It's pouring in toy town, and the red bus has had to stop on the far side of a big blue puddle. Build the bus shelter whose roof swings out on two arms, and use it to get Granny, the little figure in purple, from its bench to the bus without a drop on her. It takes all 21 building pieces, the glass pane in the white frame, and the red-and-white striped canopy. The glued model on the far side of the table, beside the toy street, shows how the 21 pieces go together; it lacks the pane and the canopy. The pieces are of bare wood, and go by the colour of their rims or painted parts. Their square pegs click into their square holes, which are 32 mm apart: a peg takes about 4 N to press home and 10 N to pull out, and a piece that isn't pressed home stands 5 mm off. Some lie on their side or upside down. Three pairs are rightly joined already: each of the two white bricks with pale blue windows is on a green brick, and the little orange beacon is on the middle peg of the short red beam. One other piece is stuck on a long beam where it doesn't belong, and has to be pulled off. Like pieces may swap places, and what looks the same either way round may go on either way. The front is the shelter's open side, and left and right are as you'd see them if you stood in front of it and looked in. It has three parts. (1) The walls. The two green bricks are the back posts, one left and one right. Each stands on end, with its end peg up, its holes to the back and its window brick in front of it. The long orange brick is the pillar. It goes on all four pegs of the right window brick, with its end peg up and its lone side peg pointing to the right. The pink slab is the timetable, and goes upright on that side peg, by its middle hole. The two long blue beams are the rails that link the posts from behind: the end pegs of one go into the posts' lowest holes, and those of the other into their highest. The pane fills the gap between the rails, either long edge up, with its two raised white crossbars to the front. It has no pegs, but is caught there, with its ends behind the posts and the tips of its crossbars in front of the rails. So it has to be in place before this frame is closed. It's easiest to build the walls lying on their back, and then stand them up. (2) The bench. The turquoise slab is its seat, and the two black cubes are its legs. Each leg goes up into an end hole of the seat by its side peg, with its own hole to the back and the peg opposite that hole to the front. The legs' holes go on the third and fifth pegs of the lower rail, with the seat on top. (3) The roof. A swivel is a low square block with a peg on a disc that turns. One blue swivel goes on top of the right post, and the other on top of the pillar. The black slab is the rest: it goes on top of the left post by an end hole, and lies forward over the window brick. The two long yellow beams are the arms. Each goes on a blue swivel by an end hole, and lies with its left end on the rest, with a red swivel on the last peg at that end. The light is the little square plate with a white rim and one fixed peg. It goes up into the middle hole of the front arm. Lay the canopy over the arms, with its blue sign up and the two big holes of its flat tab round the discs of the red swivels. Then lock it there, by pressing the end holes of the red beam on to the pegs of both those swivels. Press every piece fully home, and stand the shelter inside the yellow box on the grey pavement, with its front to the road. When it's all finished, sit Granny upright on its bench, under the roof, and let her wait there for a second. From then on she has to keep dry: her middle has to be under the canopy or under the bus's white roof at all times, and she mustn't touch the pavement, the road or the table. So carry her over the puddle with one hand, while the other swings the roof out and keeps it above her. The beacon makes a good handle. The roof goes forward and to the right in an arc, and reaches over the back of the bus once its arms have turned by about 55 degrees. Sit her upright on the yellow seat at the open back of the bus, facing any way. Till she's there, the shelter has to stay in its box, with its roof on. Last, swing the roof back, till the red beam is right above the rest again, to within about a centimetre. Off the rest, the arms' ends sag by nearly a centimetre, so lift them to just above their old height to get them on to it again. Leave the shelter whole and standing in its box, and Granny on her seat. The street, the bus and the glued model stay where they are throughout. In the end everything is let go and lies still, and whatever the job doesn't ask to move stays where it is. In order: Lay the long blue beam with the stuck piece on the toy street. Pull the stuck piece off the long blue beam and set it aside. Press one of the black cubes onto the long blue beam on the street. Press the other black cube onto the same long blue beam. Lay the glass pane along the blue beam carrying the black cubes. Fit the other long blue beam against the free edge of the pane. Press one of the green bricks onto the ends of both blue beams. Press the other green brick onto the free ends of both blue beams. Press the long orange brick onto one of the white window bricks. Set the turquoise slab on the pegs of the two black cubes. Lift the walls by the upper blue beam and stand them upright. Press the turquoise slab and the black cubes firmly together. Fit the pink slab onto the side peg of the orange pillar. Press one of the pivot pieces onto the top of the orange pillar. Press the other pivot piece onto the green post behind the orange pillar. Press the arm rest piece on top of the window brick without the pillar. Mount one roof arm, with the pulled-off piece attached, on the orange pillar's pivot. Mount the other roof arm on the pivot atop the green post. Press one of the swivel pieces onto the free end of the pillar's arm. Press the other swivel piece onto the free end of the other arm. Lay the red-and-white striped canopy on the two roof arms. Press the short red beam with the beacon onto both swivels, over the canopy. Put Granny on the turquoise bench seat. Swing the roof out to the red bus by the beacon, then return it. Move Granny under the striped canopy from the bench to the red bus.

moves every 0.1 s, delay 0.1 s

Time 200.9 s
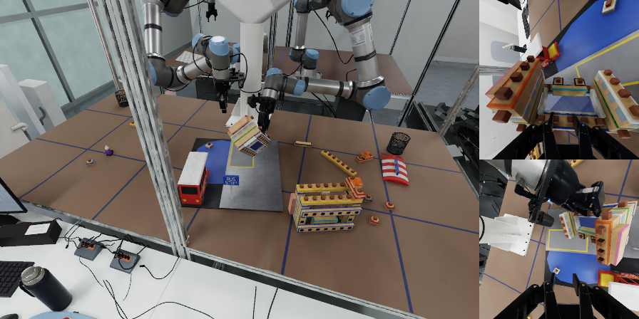C539 R478644518502598518495518402043 L523666495481573435533567566045

R405539537493500501500 L491505496518479472490
R405539537493500501500 L490507496518479472490
R405539537493501501500 L489509495518479472490
R405539537493501501500 L488511495518479472490
R405539536494501501500 L487513495518479472490
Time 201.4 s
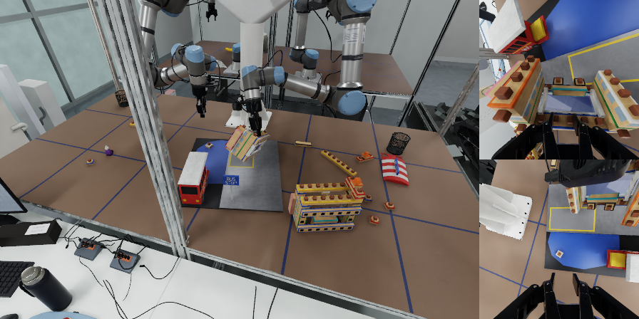C539 R450657529501599511495511401043 L520669493517585449533544584045

R406539536494500501500 L487515494518479472490
R407539536494500501500 L487517494519479473490
R412537534494500500500 L488517494518480473490
R418534532494500500500 L488516494518481474490
R429529527495500500500 L489514500515483477490
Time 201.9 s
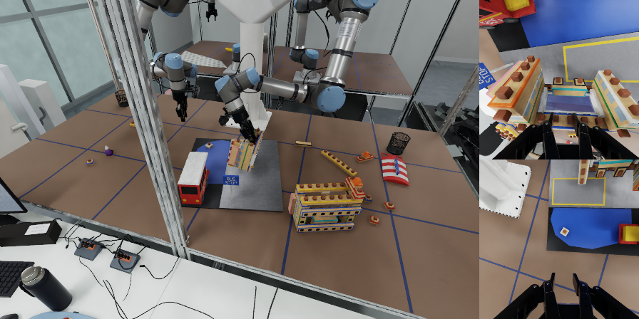C539 R422669540500600505494505400043 L516674492550582472523518596045

R439524523496500500500 L490511505513485481490
R454518517497500501500 L490509522509489486490
R465513513 L490508536506493491490
R478508508 L490508550504496495490
R487505504 L489509562502498497490
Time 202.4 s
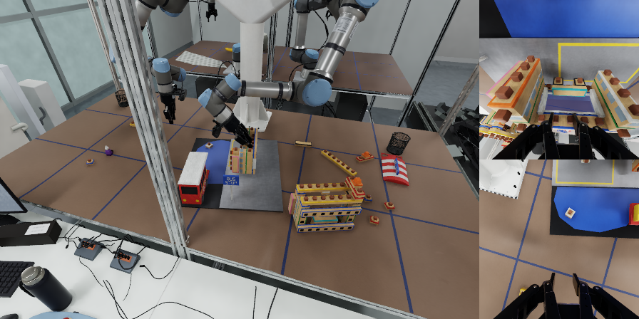C539 R405676547500600501494501400043 L513678495567574490511503599045

R493502502 L490508563
R496501500 L490507562
R498500500 L491505551
L493504541
L495502528
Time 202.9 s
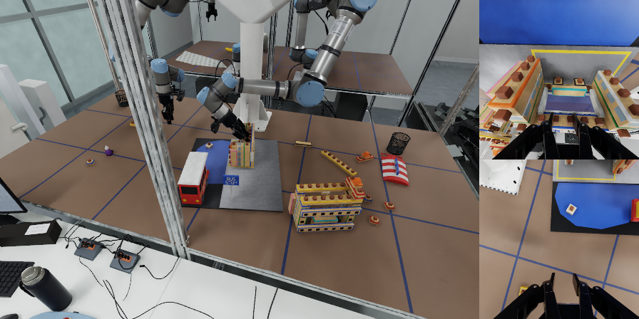C539 R403677548500600501494501400043 L511681512568573491510502599045

L496501517
L498500510
L498499506
L499499504
L499499503
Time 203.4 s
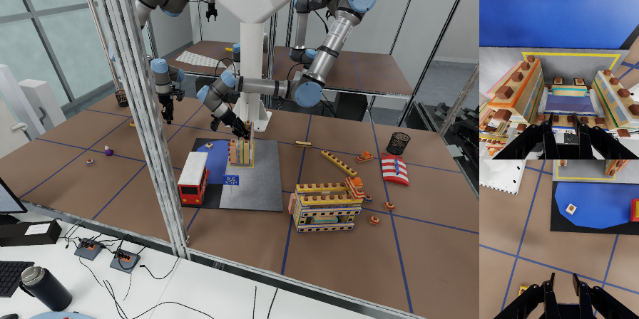C539 R403677548500600501494501400043 L510682517568573491510502599045

L499499502
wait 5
L501502498
L502504498500500501490
L502505497
L502507498
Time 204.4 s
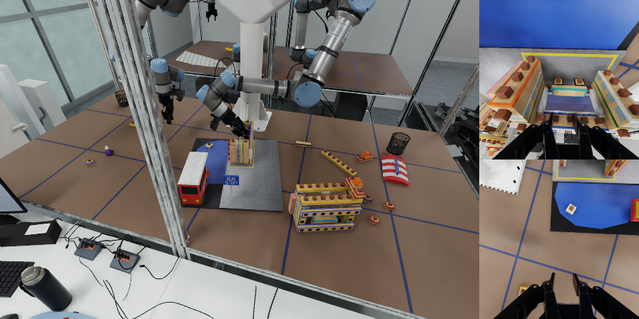C539 R403677548500600501494501400043 L510681518568573492510502599045

L503507498
L503506498
L502506498
L502505498
L502505499
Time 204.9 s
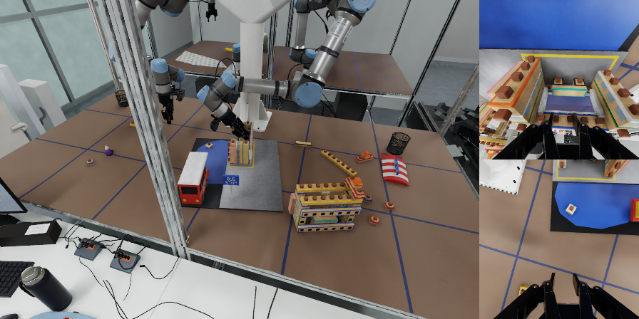C539 R403677548500600501494501400043 L510683517567573492510502599045

L503505499
L503505499
L503504499
L503504499
L503503499
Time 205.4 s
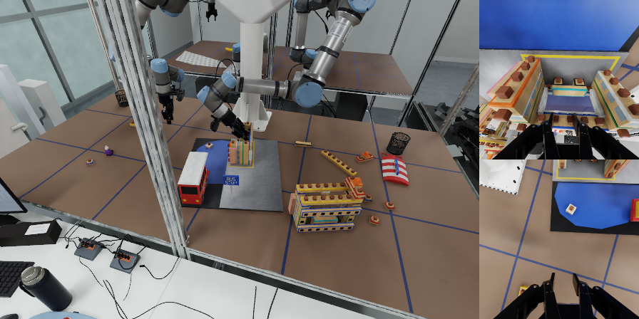C539 R403677548500600501494501400043 L510683517567573492510502599045

L502503499
L502502499
L502502500
hold
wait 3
R494499497499502500510 L500500500500500500514
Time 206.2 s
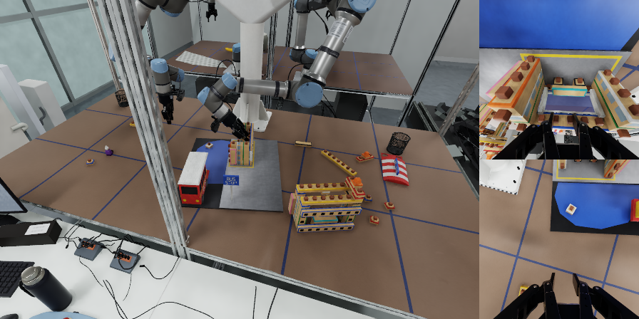C539 R403677548500600501494501400043 L510684517568573492510502599045

R489499494499504500510 L500500500500500500509
R475497488499508500510 L500500500500500500509
R463495483500513500510 L500500500500500500509
R446493476500519500500 L495495501500500500508
R432491470500524500500 L490490501
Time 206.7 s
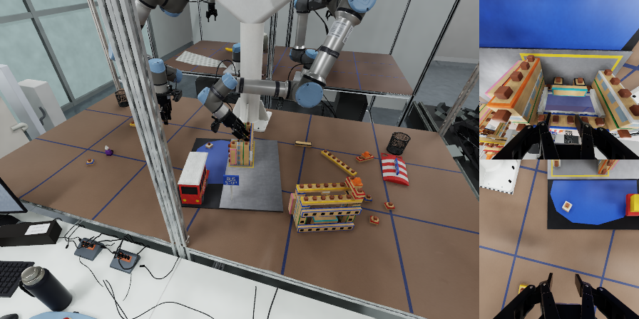C539 R398676546500600500488500401053 L510684517568573492510502599055

R419489463500529500500 L482478502
R409488459500533500500 L475468503
R403488455500535500500 L478459502
R399488454500536500500 L483454500
R397495453499537500500 L495458496500500502500
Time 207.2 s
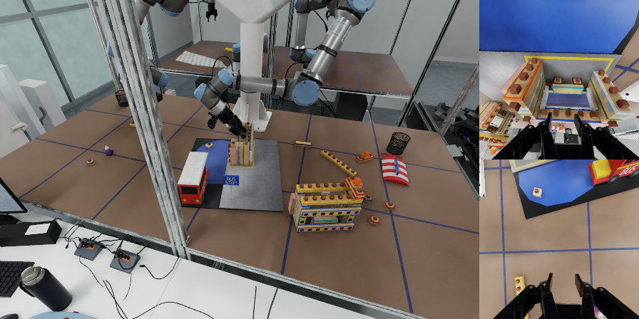C539 R374674535500600501460500408053 L506678518568573492510502599054

R397502453499537500500 L505464492500501503500
R399516454499536500500 L521474485501501505500
R401527455499535500500 L534484478501501507500
R403537457500534500500 L553491468502501509500
R404543457500534500500 L566495461502501511500
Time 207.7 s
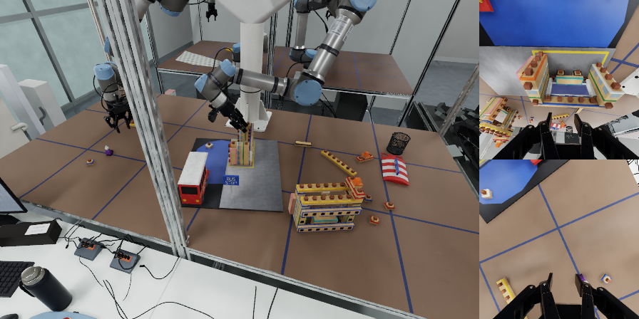C539 R344676522500600500429500430053 L509669515565575492511502599054

R407546459500533500500 L578497454502501512500
R409547460500533500500 L585498450502502513500
R417544463500530500500 L589498448502502514500
R423540466499528500500 L591498447502502514500
R435534471499523500500 L592497447502502515500
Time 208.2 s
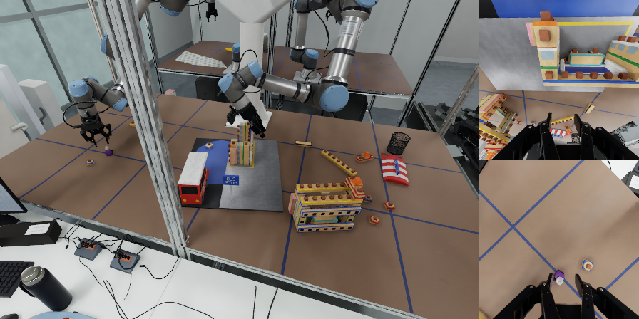C539 R317690510500600501409500458053 L532669501556583493512501599054

R444529475499520500500 L592497447502502515500
R458521481500515500500 L593497447502502515500
R468515486500511500500 L593497447502502515500
R479509491500507500500 L593497447502502515500
R487505494500504500500 L592497447502502514500
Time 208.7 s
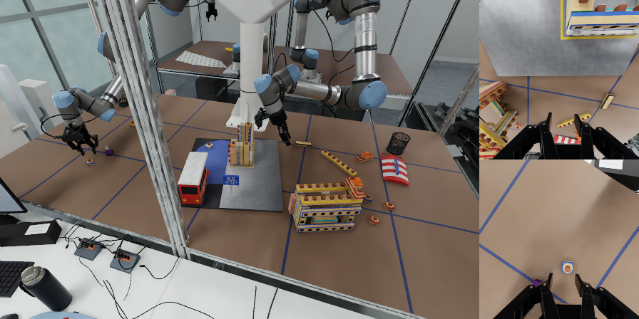C539 R301699503500600500403500476053 L560669485543590494513500599054

R492502496 L592497447502502514500
R496500498 L592497447502502514500
R497499498 L592499447502502515500
R498499499 L592501447502502515500
R499498499 L591510448502503515500
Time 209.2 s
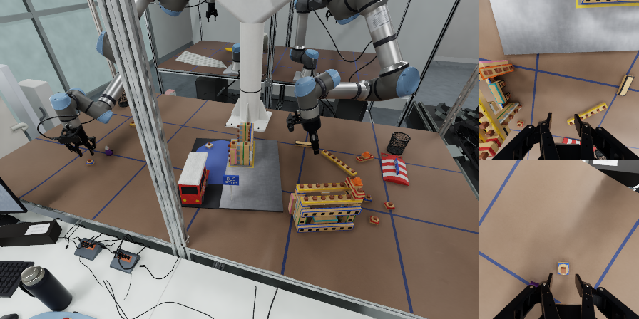C539 R299700502500600500402500478053 L588670468529596496515499599054

L590519448502502514500
L587531450502502513500
L584542452502502513500
L580550455502502512500
L577556456502502512500
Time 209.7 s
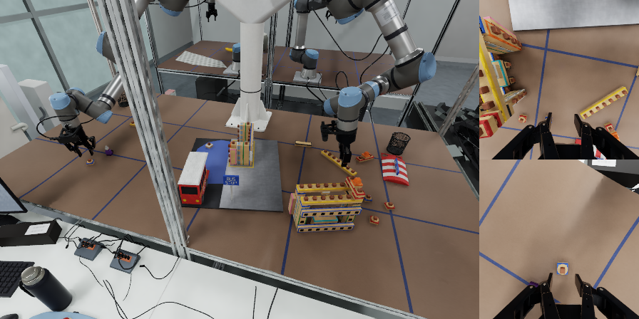C539 R299700502500600500402500479053 L614677452515599498517499599054

L571555460501502511500
L565553463501502510500
L556546469501501509500
L548540473501501507500
L536530480501501506500
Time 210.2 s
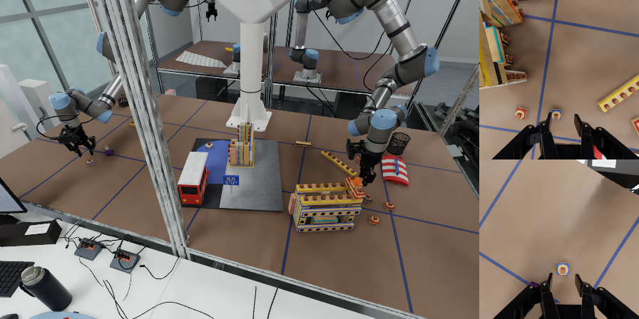C539 R299699501500600500402500479053 L634693441504600500519499598054

L526522484500501504500
L516513489500501503500
L508507493
L503503495
L500501497
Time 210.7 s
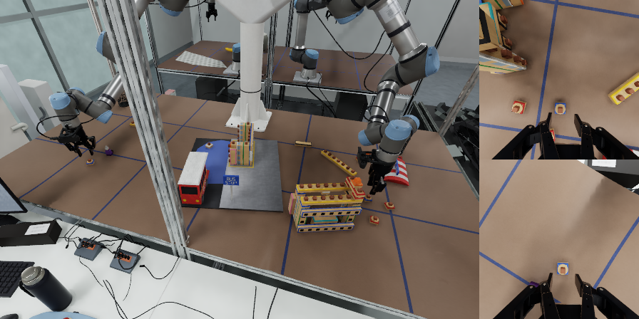C539 R299700502500600500402500479053 L643700437501600501519499598054

L499499498
L499499498
L499498498
L499499498
L499499499
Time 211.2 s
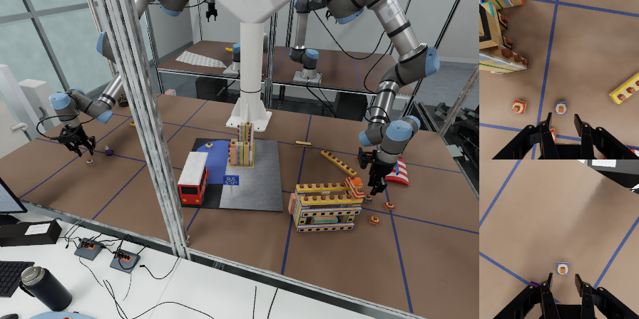C539 R299700502500600500402500479053 L643700436500600500519500598054

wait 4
L500507500
L501513499
L501523499
L501532499
L501532499
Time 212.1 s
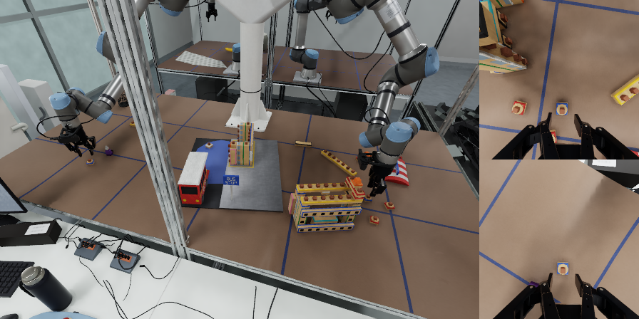C539 R299700502500600500402500479053 L643702435500600500519500598054

L501529500
L500524500
L500519500
L500514500
L500510500
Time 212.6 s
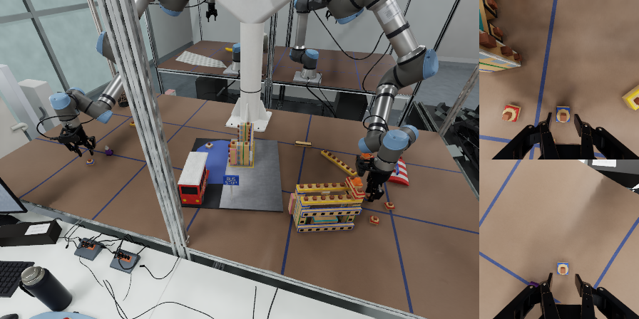C539 R299700502500600500402500479053 L643710435500600500519500598054

L500506501500500500460
L500503501500500500460
L500501501500500500460
hold
L500501501500500500460
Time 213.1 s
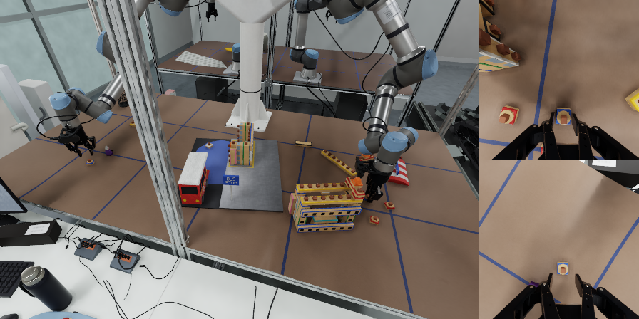C539 R299700502500600500402500479053 L643712435500600500519500598037

L500500501500500500470
L500500501500500500470
L501500501500500500470
L500493501
L500486501
L495472502
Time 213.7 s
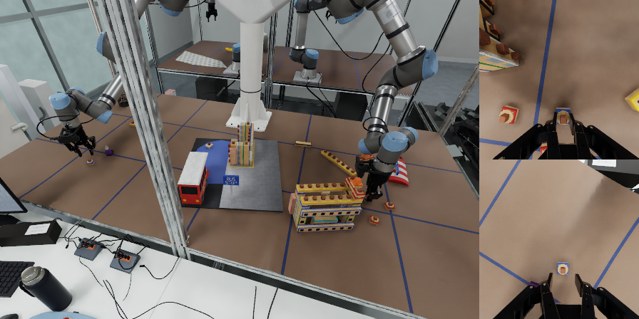C539 R299700502500600500402500479053 L643712435500600500519500598030

L489460503
L477447508
L465437513
L454427518
L446420522500499500490
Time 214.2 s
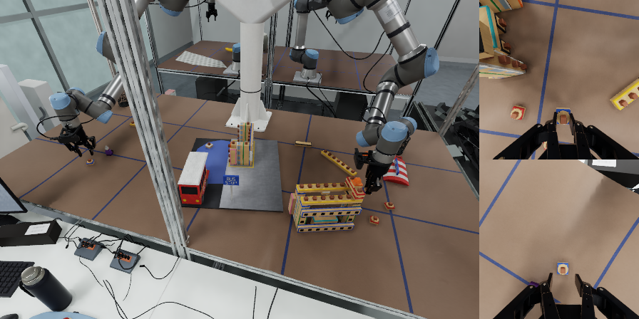C539 R299700502500600500402500479053 L638700437500600500519500598030

L440417525
L436415526500498500490
L430422529
L423429531
L415445535500498500490
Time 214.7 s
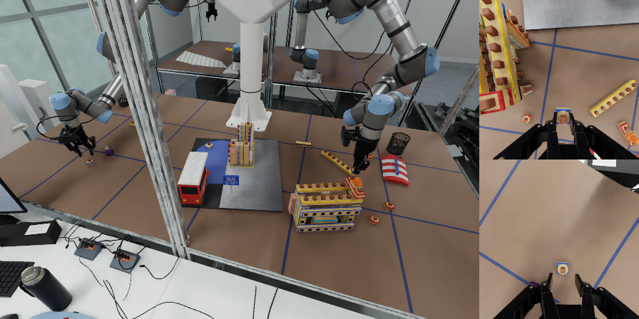C539 R299700502500600500402500479053 L620676445500600500518500598030

L408460538
L403475540500498500490
L399485541500497500490
L397492542
L396495543
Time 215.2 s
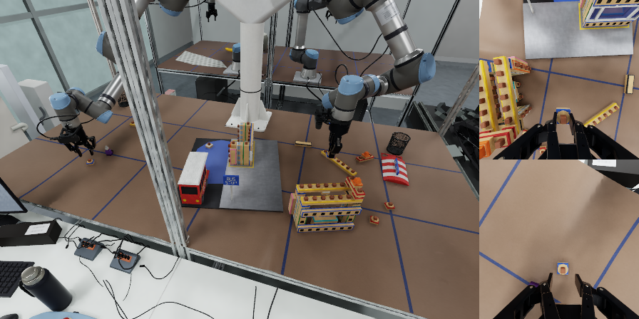C539 R299700502500600500402500479053 L593665456500600501516499599030

L396497543500498500490
L395498543500498500490
L395498543
L395498543500497500490
L395498544
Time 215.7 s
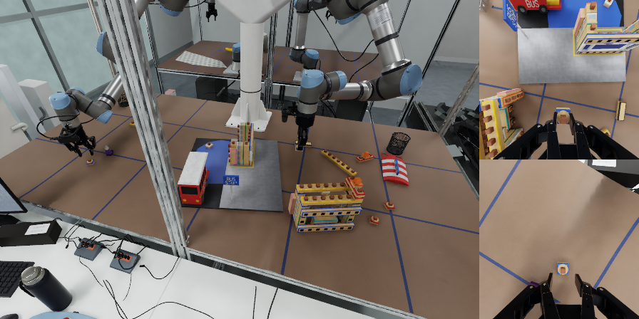C539 R299700502500600500402500479053 L562664469500600501514499599030

L396500543
L396502543500497500490
L396504543
L397509543
L397513542500497500490
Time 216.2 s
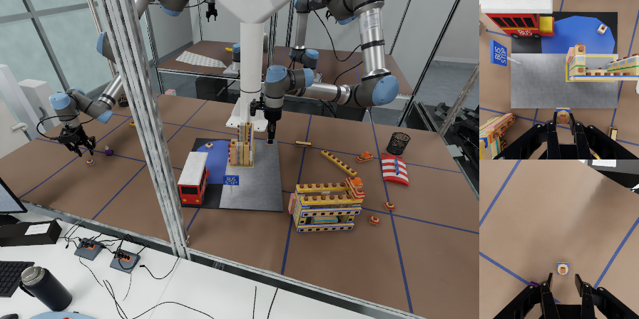C539 R299700502500600500402500479053 L531664482500600501511499599030

L403517540
L409519537
L421518532
L432516528
L448512521500499500490
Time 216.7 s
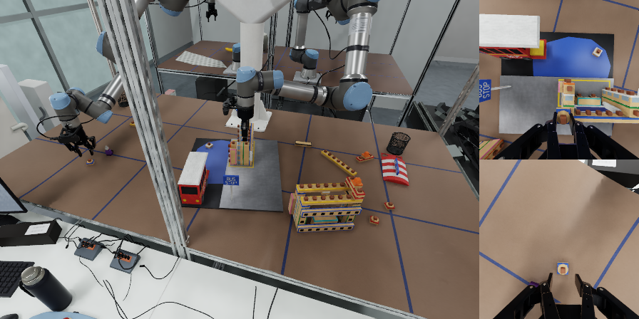C539 R299700502500600500402500479053 L503669494500600501509499600030

L461509516
L474506510
L484503506
L491502503
L495500501
